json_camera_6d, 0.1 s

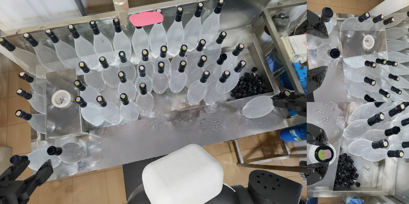R 484 -18 744, -18 -18 97, 93 -36 11, 32. L -349 183 578, -2 -30 95, 100 -4 0, 60. Camera 944, 0 -29 -96
{"right": {"position": [0.484, -0.018, 0.744], "rotation": [-0.325, -0.916, -0.234, 0.928, -0.356, 0.106], "gripper": 0.032}, "left": {"position": [-0.349, 0.183, 0.578], "rotation": [-0.040, -0.953, -0.299, 0.999, -0.043, 0.003], "gripper": 0.060}}

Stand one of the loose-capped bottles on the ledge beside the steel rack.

{"right": {"position": [0.483, -0.018, 0.748], "rotation": [-0.325, -0.915, -0.238, 0.927, -0.358, 0.108], "gripper": 0.000}, "left": {"position": [-0.349, 0.183, 0.578], "rotation": [-0.040, -0.954, -0.298, 0.999, -0.043, 0.004], "gripper": 0.060}}
